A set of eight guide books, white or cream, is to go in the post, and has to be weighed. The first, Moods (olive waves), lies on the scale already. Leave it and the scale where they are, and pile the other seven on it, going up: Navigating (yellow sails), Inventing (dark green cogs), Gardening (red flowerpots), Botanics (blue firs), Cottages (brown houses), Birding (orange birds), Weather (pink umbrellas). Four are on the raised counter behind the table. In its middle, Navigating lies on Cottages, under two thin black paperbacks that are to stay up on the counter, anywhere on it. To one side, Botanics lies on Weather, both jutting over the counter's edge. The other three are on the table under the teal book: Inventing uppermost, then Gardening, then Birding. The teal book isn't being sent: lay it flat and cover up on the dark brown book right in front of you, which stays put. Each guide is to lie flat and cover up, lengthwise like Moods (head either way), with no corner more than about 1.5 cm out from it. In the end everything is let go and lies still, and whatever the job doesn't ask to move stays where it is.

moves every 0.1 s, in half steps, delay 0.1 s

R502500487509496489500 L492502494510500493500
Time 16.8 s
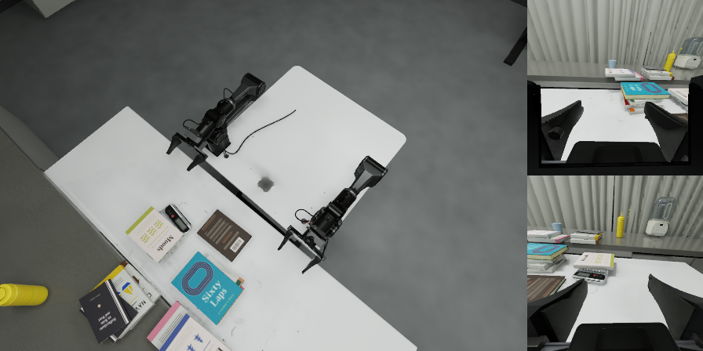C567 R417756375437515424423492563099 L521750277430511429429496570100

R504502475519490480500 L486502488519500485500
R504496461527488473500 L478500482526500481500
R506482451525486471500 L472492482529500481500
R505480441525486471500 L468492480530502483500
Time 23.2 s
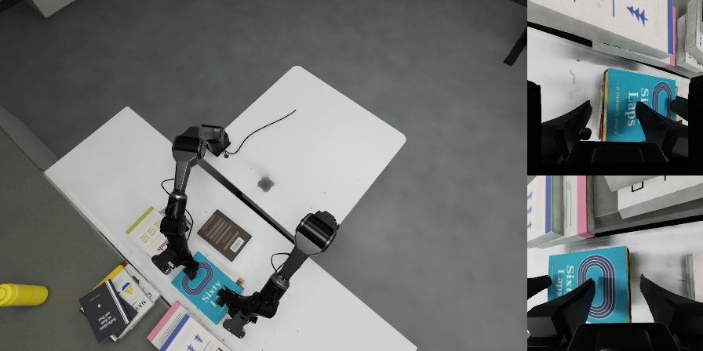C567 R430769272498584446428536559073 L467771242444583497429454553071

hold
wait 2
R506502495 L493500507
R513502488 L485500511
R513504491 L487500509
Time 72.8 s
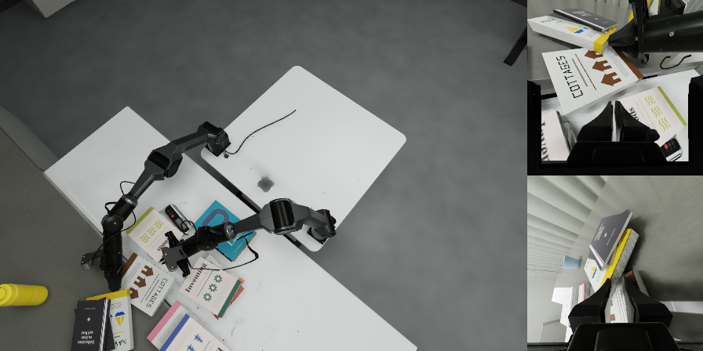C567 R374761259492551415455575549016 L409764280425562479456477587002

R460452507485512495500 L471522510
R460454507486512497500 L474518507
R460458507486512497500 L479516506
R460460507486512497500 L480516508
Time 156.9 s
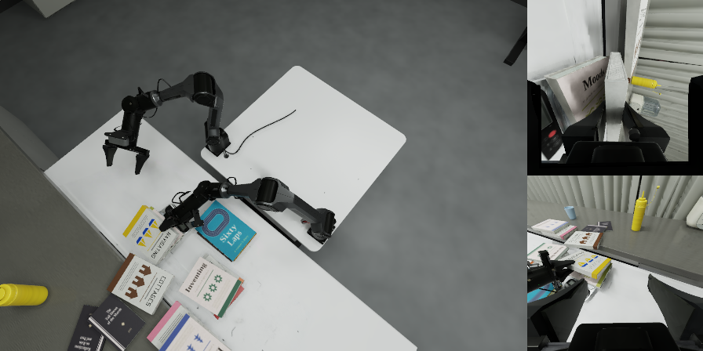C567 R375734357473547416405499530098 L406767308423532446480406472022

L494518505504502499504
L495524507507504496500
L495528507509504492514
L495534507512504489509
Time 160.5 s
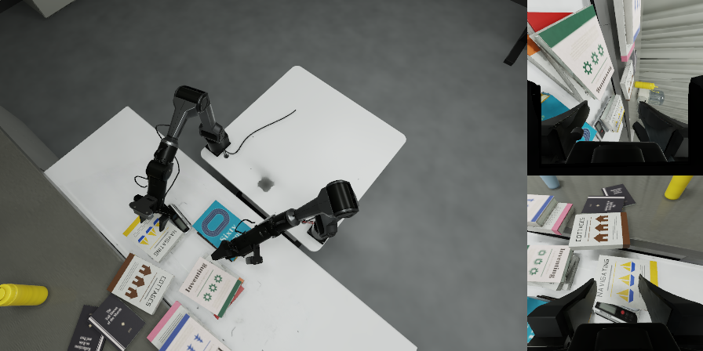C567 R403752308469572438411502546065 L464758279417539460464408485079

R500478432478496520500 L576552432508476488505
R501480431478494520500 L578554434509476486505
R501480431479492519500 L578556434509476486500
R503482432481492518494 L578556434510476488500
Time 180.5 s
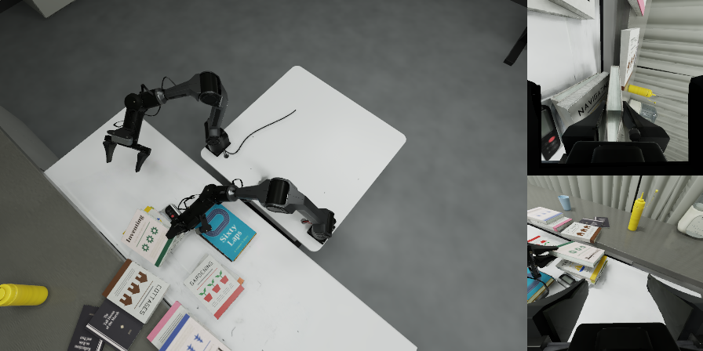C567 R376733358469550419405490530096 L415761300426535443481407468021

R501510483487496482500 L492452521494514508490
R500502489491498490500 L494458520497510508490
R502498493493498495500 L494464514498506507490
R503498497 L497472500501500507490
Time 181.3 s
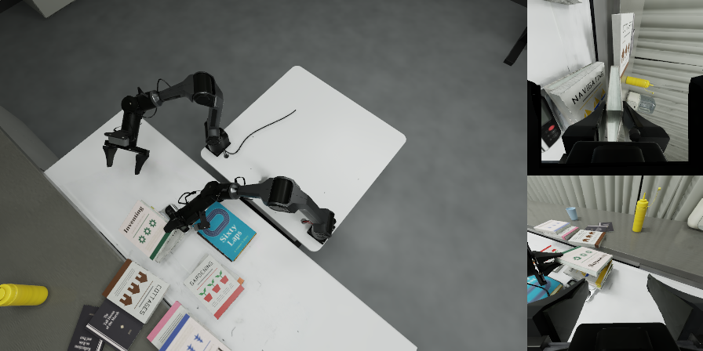C567 R376734356474547415404499529096 L414756305421532448480406472021

L502496493
L500498494
L500498497
hold
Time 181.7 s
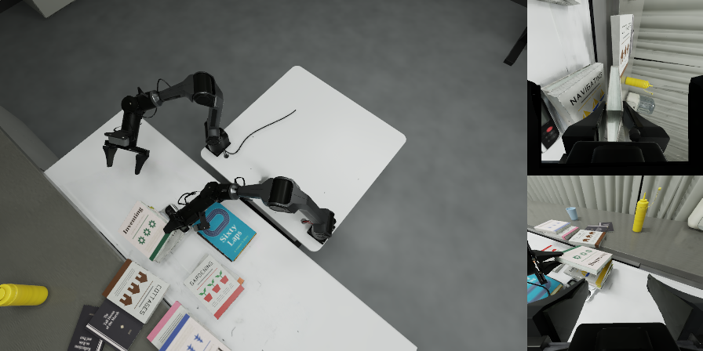C567 R376734356474547415404499528096 L414756304421532448480406472021

hold
hold
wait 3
L494506497500508503490
L490514493501516504490
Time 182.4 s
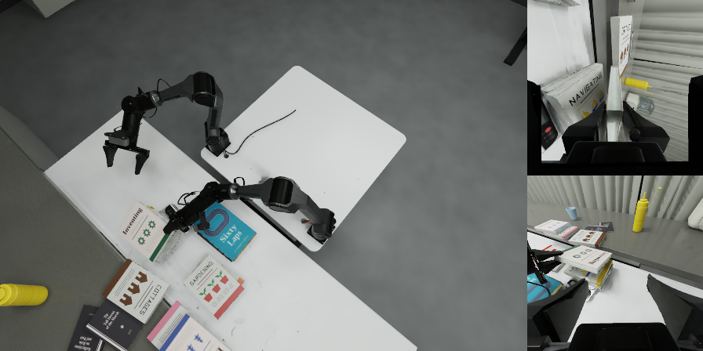C567 R376734356474547415404499529096 L414755303421532447481406472022

L490528495501516504490
L494538503501512501490
L498540507501506499490
L500542508
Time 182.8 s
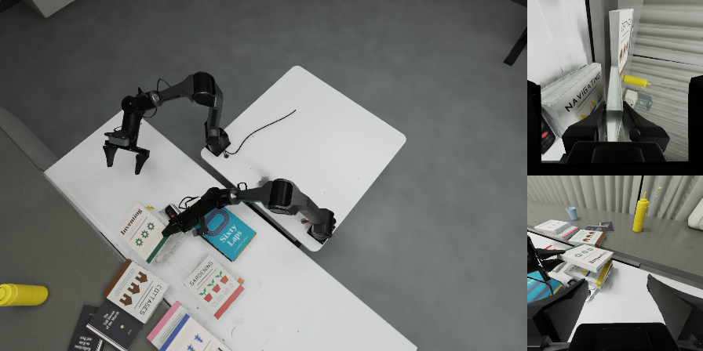C567 R376734356474547415404499529096 L412757302417529452483405472021

L503548506506502492505
L503550506509502489500
L504548504510502488514
L506548503512500486509
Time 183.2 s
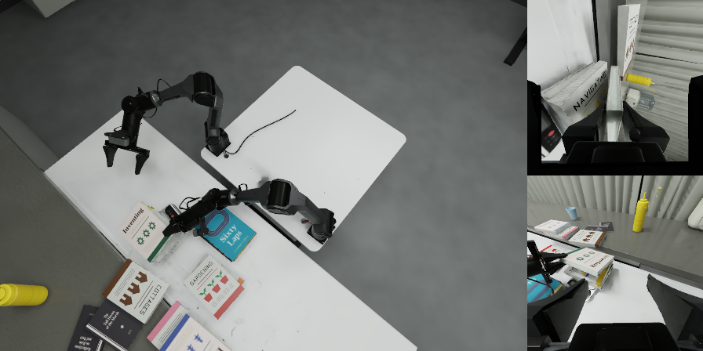C567 R376734356474547415404499529096 L412761303417532454481407470025

L504546502511500485520
L504550502512502484514
L512546513509502486509
L522542526506502489500
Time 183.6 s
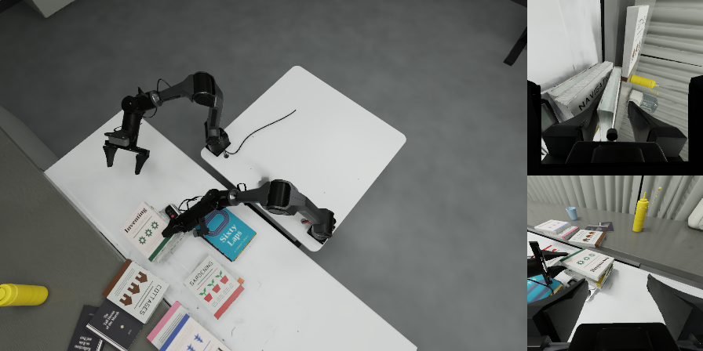C567 R376734356474547415404499529096 L412763303418536455479409465045

R519508477504502499500 L527538532503502489500
R537514455507506496500 L531536534503502489500
R549518438512508495500 L533532530503500492500
R551516437513510496500 L531532525503500492500
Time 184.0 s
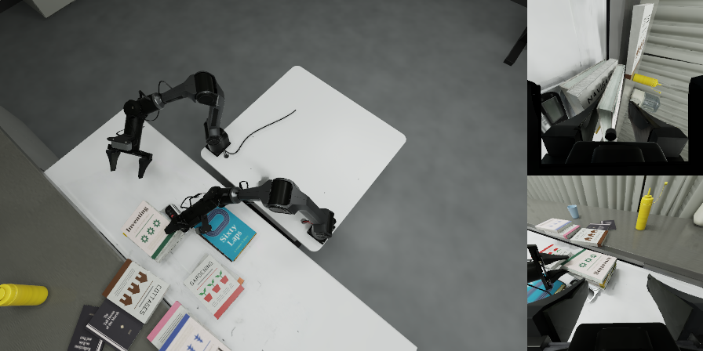C567 R381736350476550417404501528096 L415763307418537456477409465046

R548516440513512499500 L531532525502500490500
R546516441511514500500 L531534525502500490500
R541512441511516503495 L536530513496510490509
R539508439510516505495 L541526500491520490509
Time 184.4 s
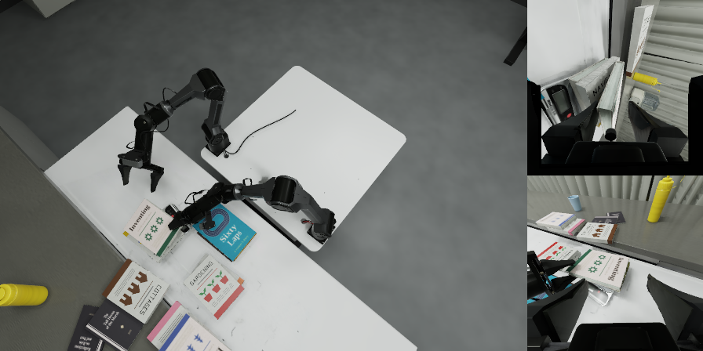C567 R393741339478558421405504530095 L418762310418537457477409465049

R530502447508514506500 L538524495488524490505
R528498447505514509500 L540524490486530488507
R527494440505514512500 L544524489484534485507
R508486452501514513500 L537530490488528484500
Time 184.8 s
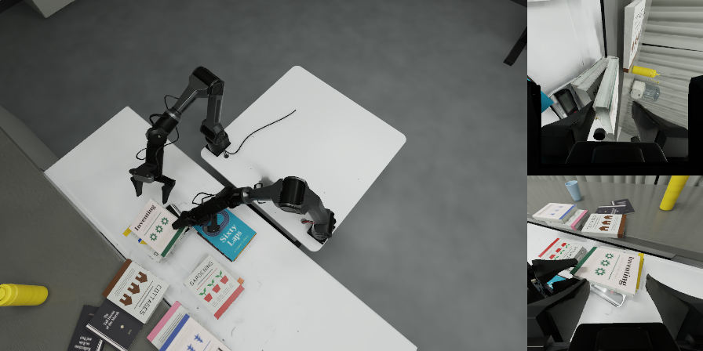C567 R404745330479566428406506533092 L423759309412535468473407475060

R505480446498512515495 L550532478488524484508
R507474437495510518495 L565536464488522484508
R504468439492508518500 L561538466491516484500
R508464432489506518500 L561542457494504484500
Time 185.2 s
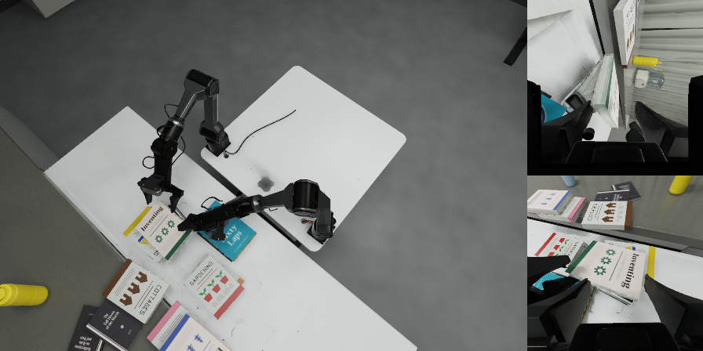C567 R410749325477572435408505538087 L431758305409536478467407486068

R514462424487504518500 L564544449495492486500
R523462416488502516500 L570546441499486487500
R531460412487502515500 L571548432501482486506
R535456408484502512500 L571546429502480487506
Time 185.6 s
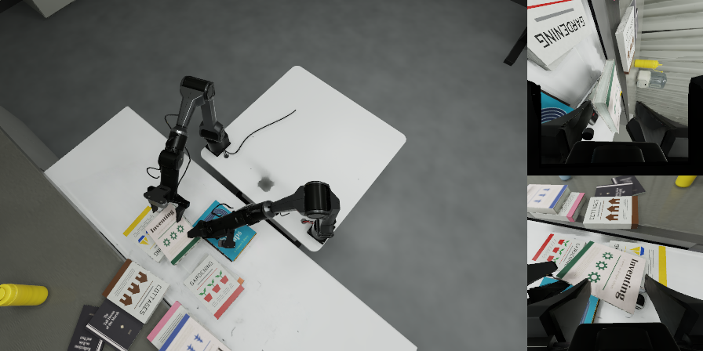C567 R416751316475575439410504543087 L440758298411538476464408487071

R539452404483502511500 L571544429500480489500
R524450426481498512500 L553548448502484487500
R526448425480498510500 L554556450503484486500
R532446419480498510500 L560558444502482485500
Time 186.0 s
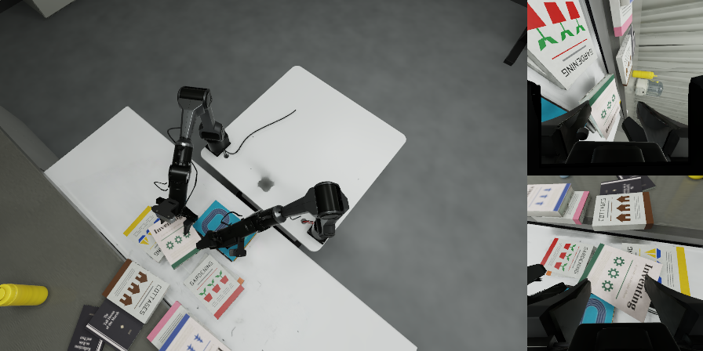C567 R422752307474577441412506547087 L448756289412537470466407486074

R542446407480498508500 L571562435504480483500
R530444426480496510500 L556562451504482483500
R530442426480496510500 L556562451505484485507
R533440421478498509500 L563564447505482485507
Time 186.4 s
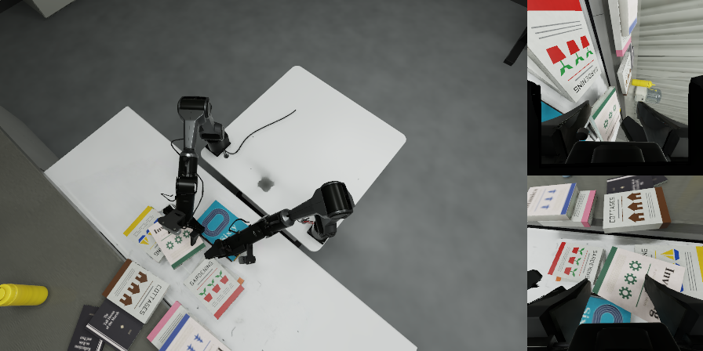C567 R430753298475579443414509550087 L456756282414537464466407485077

R541440408477498508500 L573564435505480482500
R528440428477496510500 L556562454506484483500
R527442429477496510500 L556562454506484483500
R532442422477498508500 L564566449508482482500
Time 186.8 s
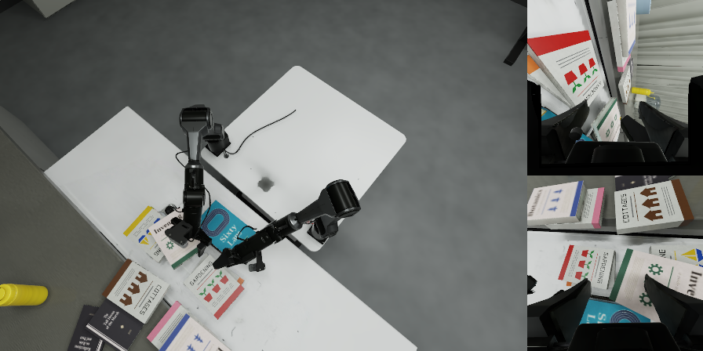C567 R437755289477580445416512553087 L464756273417537458467407485080

R539442410476500506500 L575568439508480482500
R529468419476500503500 L578568437509478483506
R517490433476502503500 L578568437511478482506
R507502442474502502500 L576568438512478484500
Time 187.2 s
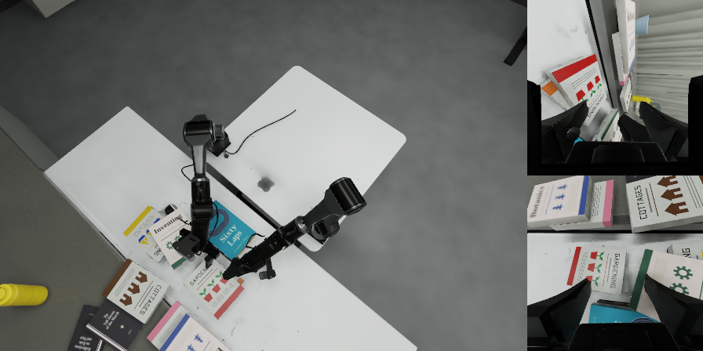C567 R444761281478583448419515557087 L474757263422537450466407483085

R500504443473502500500 L567586446516482488500
R492504447472500502500 L557604456520484492500
R489506453473498503500 L548612464521486497500
R488488457473496506500 L536600475520488498500
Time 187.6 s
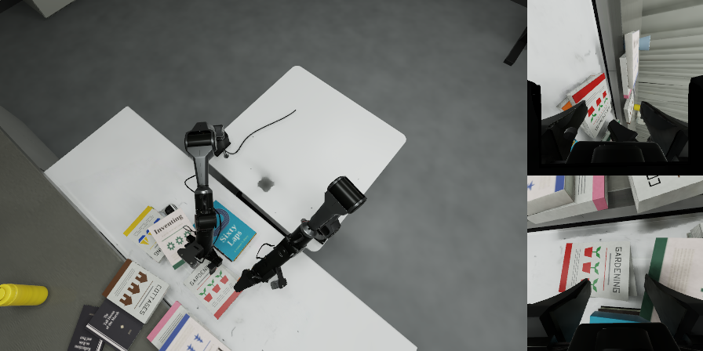C567 R445775278480584450424519562087 L482762256425539447466408480086

R486476458471494507500 L523596487520490501500
R488466457470492509500 L516594496520492501500
R488464457470492509500 L514594498520490501500
R490462457473492509500 L517588498520490501500
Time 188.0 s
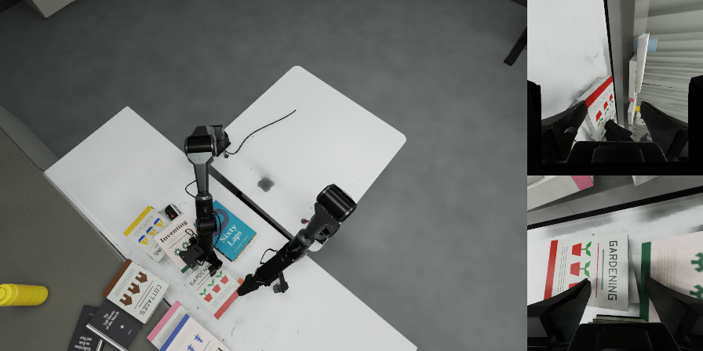C567 R444782277481584449427523565087 L482769255423538449470407477086

R489460461476492509500 L520580498518490499500
R486458467477490510500 L523570498517488495500
R486458470478492512500 L523566498517488495500
R486458470478492512500 L524566500517488495500
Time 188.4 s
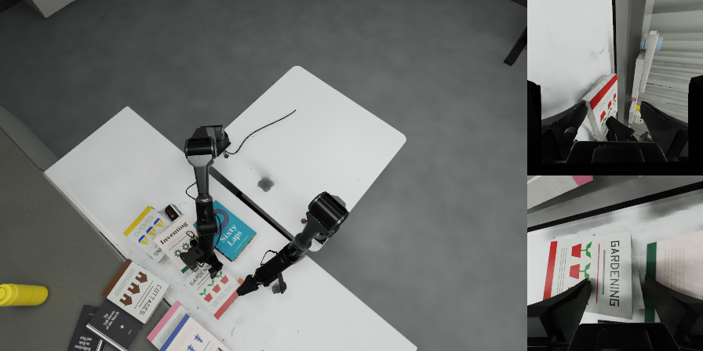C567 R445784276482583448428525565087 L481773255421537450473407475086

R487464471480492510500 L524568500517488495500
R486468473480490510500 L525568501516488496500
R487472474483490511500 L527568500516488496500
R485472475484490512500 L527562500514488495500
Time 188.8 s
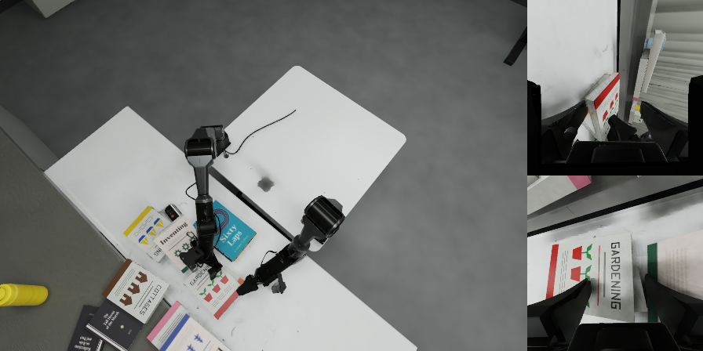C567 R445784275483582446429528565087 L481775256420536452475407472086

R485470478485490514500 L528556498514488492500
R487470480485490514500 L528552496513488491500
R487470480485490514500 L528552496512488489500
R485470481485490514500 L528552496512488489500
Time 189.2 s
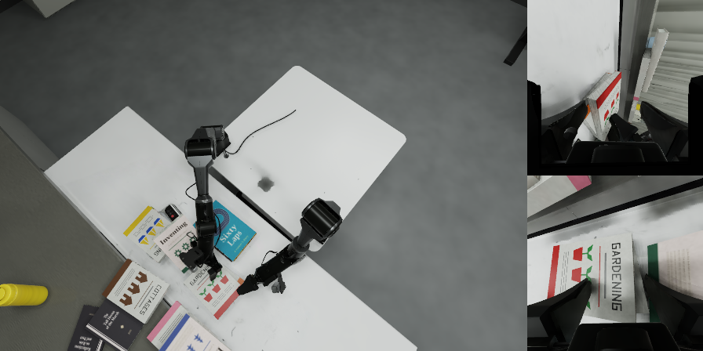C567 R445784274483582445430529565087 L481776256420536452476407472086

R485470481485488514500 L528552496512486489500
R487472482488488514500 L526544495509488492500
R487472482488490514500 L519528494506492495500
R488472484490490512500 L510512496
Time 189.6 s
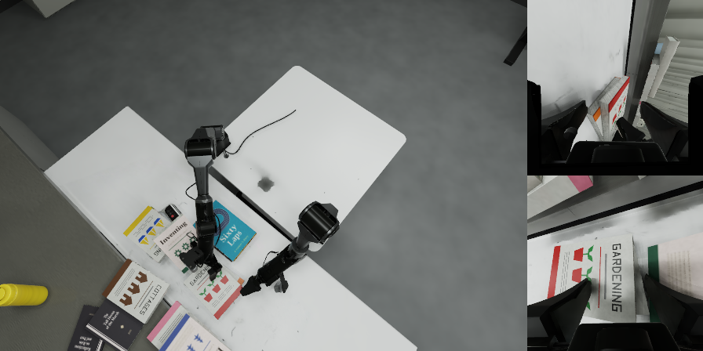C567 R444784274482580443428529563087 L484782256424541450473410466086

R489474488493494510500 L501504499
R493476493494496505500
R495480494
R496482496
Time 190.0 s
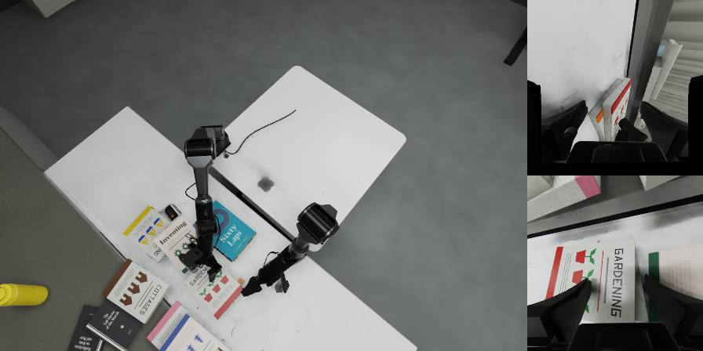C567 R443783273481579441425527560087 L484782255424542450473410466086

R497482497
R500486497
R501488499
R504494499
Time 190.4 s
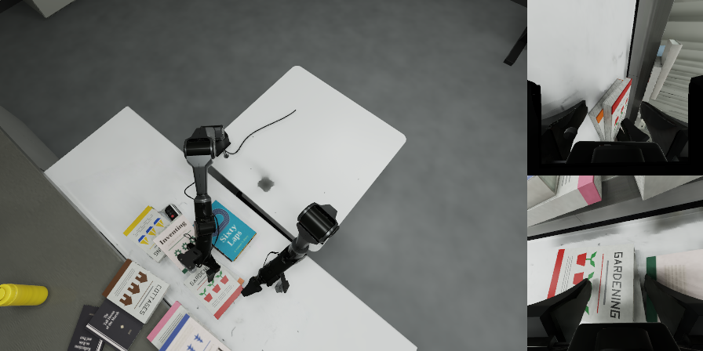C567 R442782272481578440425527560087 L484782255424542450473410466086

R507496499
R510496499
R509498498
R507498499
R504498499
R504498499
R504498499
R504498499
R504498499
R504498499
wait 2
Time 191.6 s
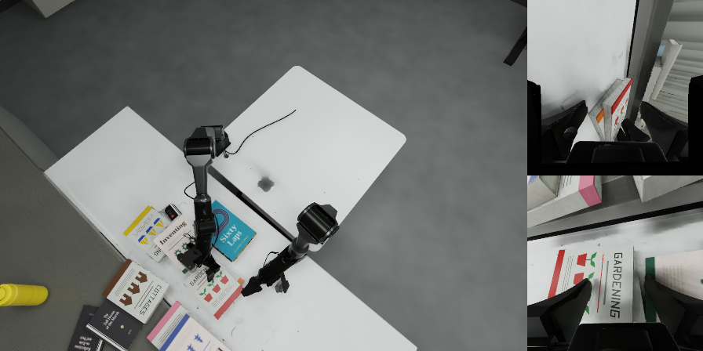C567 R442782272481578440425527560087 L484782255424542450473410466086

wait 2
R506498492
R513500485
R519502482
R522510483
R520516484
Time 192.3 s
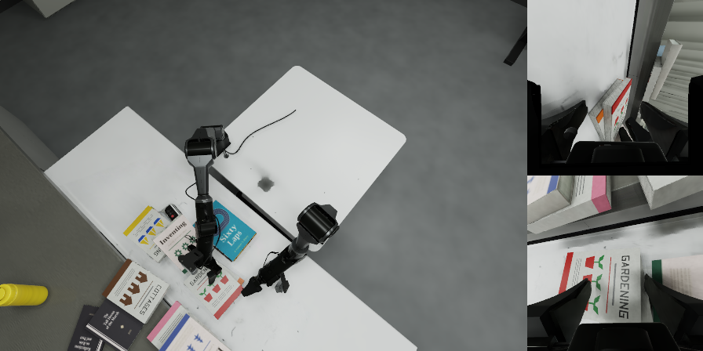C567 R445779269481577439425529560087 L484782255424542450473410466086

R520514484
R525514483
R529512481
R530514483
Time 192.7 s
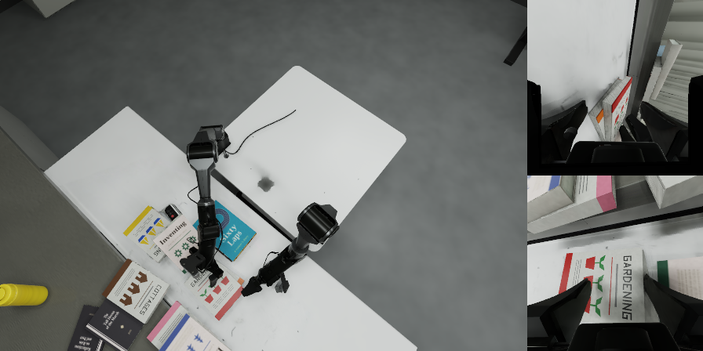C567 R446779267479578441425527561087 L484782255424542450473410466086

R529514484
R530516486
R530516486
R527516488
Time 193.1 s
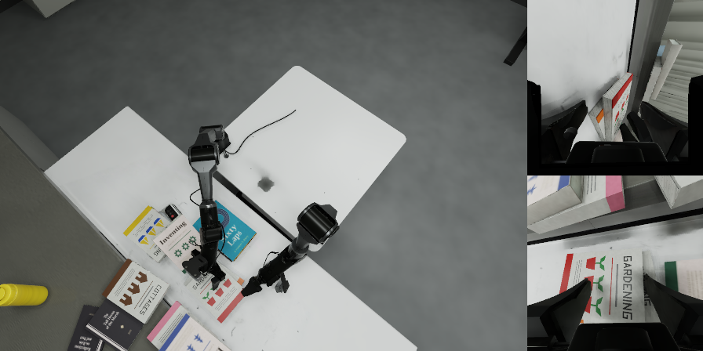C567 R448779265479578440425527561087 L484782255424542450473410466086

R523516492
R520516495
R519516497
R519518497
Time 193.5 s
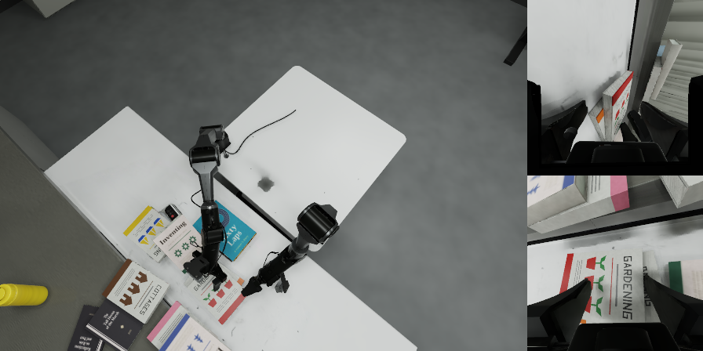C567 R449779265479578440425527561087 L484782255424542450473410466086

R516516496
R514514498
R510512499
hold
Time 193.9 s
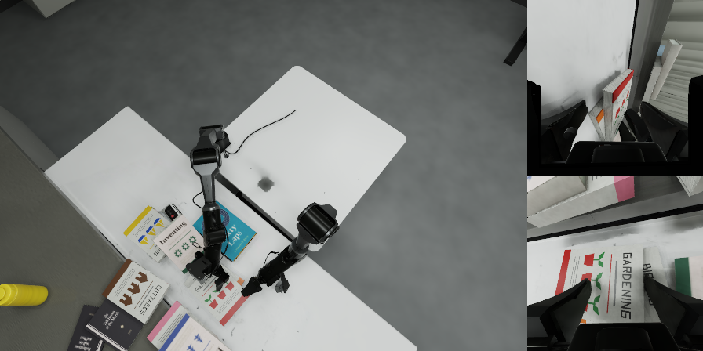C567 R451782264480578441425526560087 L484782255424542450473410466086

R496494498
R494494500
R494494500
R494494500
R494496500
R494496500
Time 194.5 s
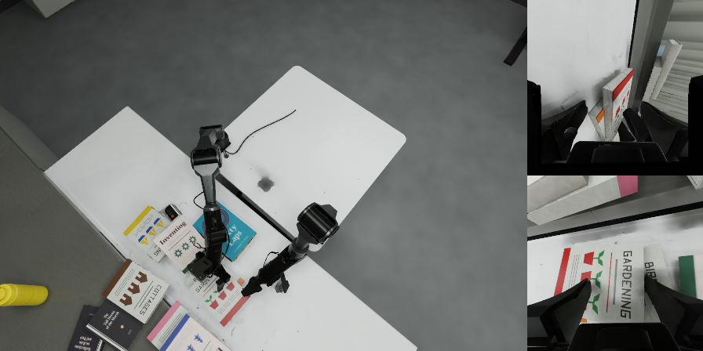C567 R451782264481578441425527560087 L484782255424542450473410466086

R494494500
R496496501
R496496501
R490474504
R486454508
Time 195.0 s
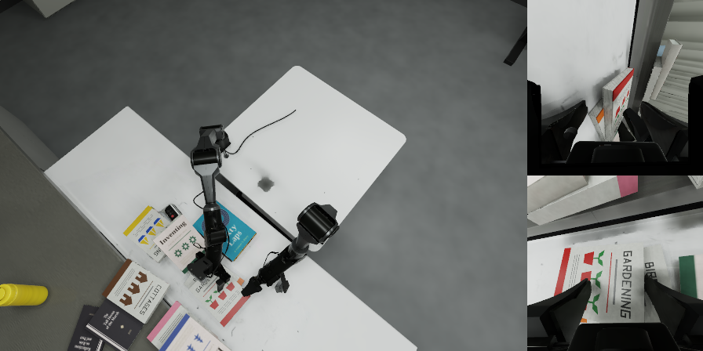C567 R451782264481578440425528560087 L484782255424542450473410466086

R491418514490498493500
R498390518481494488500
R497388535475494479500
R498400548473496473500
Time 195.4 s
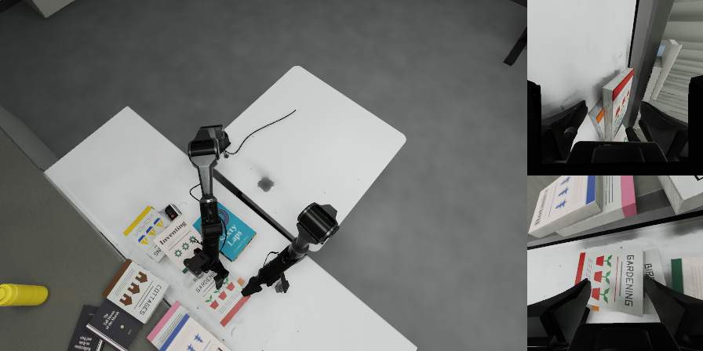C567 R452767267488574433426538556087 L484782255424542450473410466086

R492438565476502468500
R490468575479508465500
R489490556484508474500
R488496555484512477493
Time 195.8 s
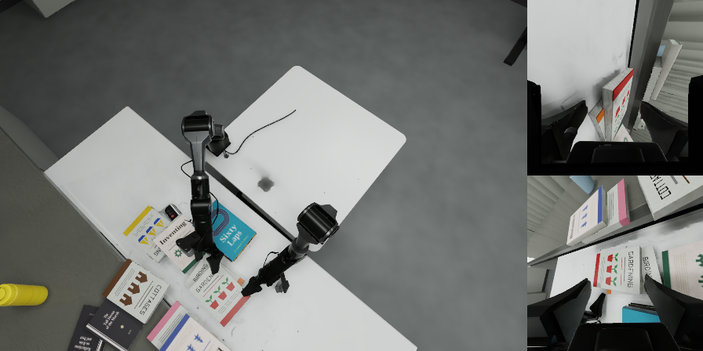C567 R451758279498567425437557553087 L484782255424542450473410466086

R486498562481514474493
R487498550484514480500
R484500553481518479500
R481500559480522481500
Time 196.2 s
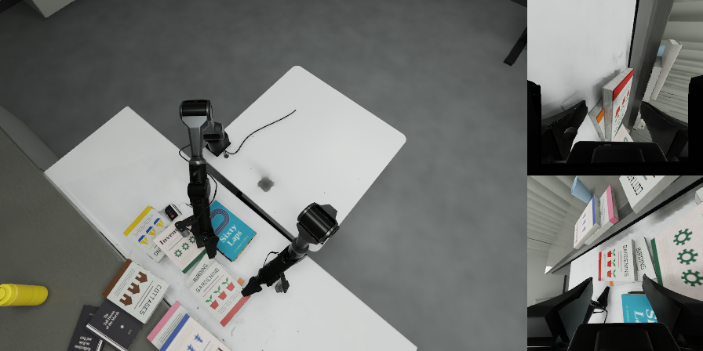C567 R450756290500560420448569551081 L484782255424542450473410466086

R482504552482520484500
R479508554481524482493
R478510559479530484493
R478512544485524489500
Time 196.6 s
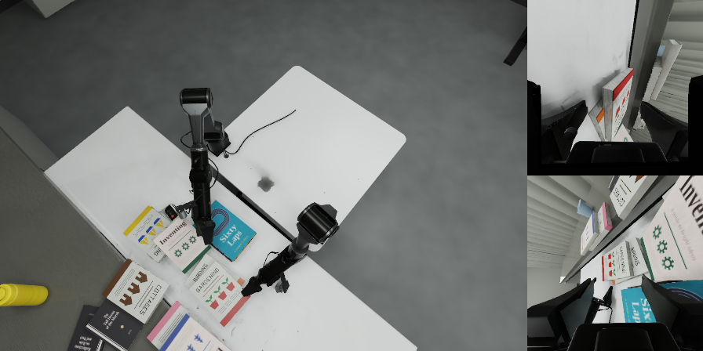C567 R447755302495550414462579548074 L484782255424542450473410466086

R473522544485530495495
R465532548486534499500
R456542559487542507494
R452546560491544511500
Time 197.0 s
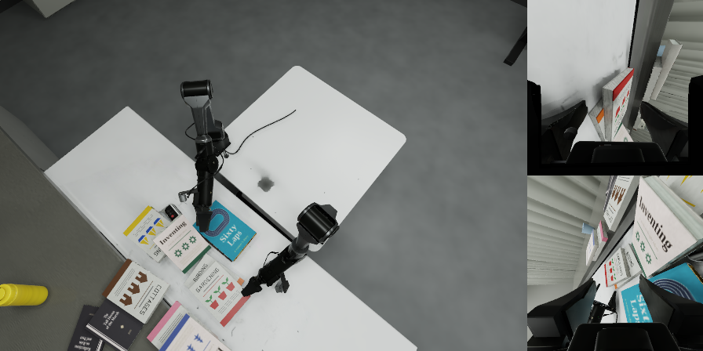C567 R444757311481542411475585546069 L484782255424542450473410466086

R463538540495532513500
R465542527502530517500
R471546519508526520500
R472556517513524523500
